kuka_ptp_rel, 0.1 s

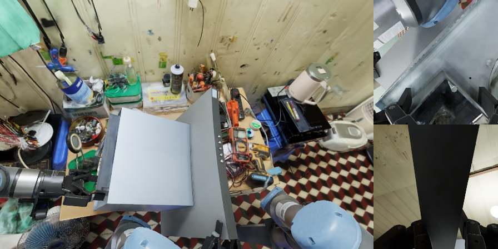R joints 32 -112 -95 -178 55 42, 101 0 384, 88 -32 36, 15 89 43, 39. L joints -35 -75 -110 -143 67 -60, 270 347 327, -11 -86 -49, 74 25 -62, 87. Camera 122 165 979, 46 -16 -87, -17 -98 9

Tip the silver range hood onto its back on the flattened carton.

R: PTP_REL {A1 0.01, A2 0.01, A3 -0.01, A4 0.04, A5 -0.05, A6 -0.01}
R: GRIP(26.5)
L: PTP_REL {A1 -0.02, A2 0.01, A3 -0.02, A4 0.05, A5 -0.02, A6 -0.01}
L: GRIP(87.2)
